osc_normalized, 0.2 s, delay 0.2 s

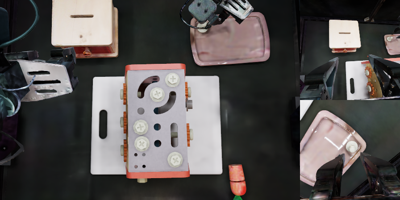R 297 -145 68, -14 15 -98, 69 72 1, 31. L 133 181 279, 70 -10 -71, 1 -99 14, 61. Camera 1 4 698, 12 1 -99, 0 -100 -1

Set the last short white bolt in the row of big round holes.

[-0.004, 0.008, -0.033, 0.000, 0.000, 0.000, 0.00, 0.000, 0.000, 0.000, 0.000, 0.000, 0.000, -1.00]
